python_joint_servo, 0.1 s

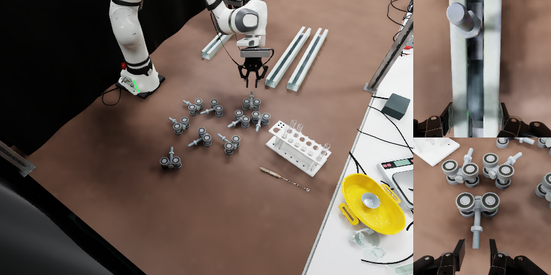R joints 52 25 -21 -125 -37 138 127, 503 -327 68, 25 -49 -84, -89 -45 0, 34. L joints -21 4 -41 -166 19 169 10, 138 220 28, 0 1 -100, -100 -1 0, 57. Camera 843 -1145 870, -36 46 -81, 84 54 -7
right.servo_j([0.911, 0.437, -0.364, -2.176, -0.650, 2.416, 2.209])
right.gripper.move(0.034)
left.servo_j([-0.371, 0.078, -0.708, -2.900, 0.323, 2.948, 0.170])
left.gripper.move(0.057)

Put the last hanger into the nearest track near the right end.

right.servo_j([0.893, 0.517, -0.374, -2.163, -0.666, 2.490, 2.232])
right.gripper.move(0.030)
left.gripper.move(0.030)
